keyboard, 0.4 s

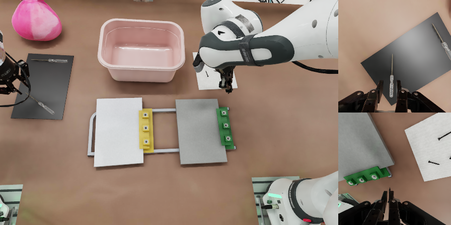R 309 739 407, 40 86 -31, 37 15 92, 5. L -444 742 372, 0 100 0, 56 0 83, 27. Camera 859, 9 92 37, 99 -10 0

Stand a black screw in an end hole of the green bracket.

R> a12 f23 s42 i2 e2 l7 x5
